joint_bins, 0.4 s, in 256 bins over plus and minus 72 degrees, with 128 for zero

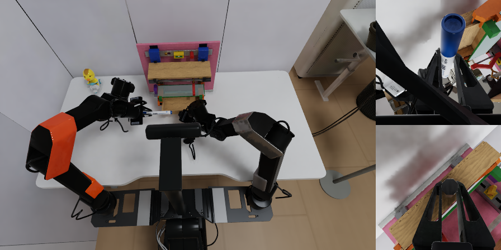R joints 48 104 -49 -24 -7 -121, 318 -16 75, 64 55 -54, -1 71 70, 16. L joints -30 93 -72 30 -13 -116, 298 114 135, 37 -51 -78, 90 -1 43, 15. Camera -147 -32 806, 49 -1 -87, -5 -100 -1

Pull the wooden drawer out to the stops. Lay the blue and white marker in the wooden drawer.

128 128 128 128 128 128 10 115 151 111 112 141 122 0
